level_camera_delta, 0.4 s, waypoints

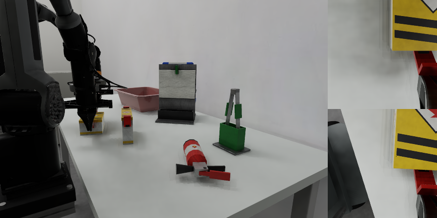R -229 199 641, -5 97 22, 98 1 20, 0. L -267 195 821, 5 97 -24, -98 1 -20, 0. Camera 243, 0 22 97, 100 0 0

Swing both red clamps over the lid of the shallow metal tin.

R495490526503499500501 L506494475498500500500
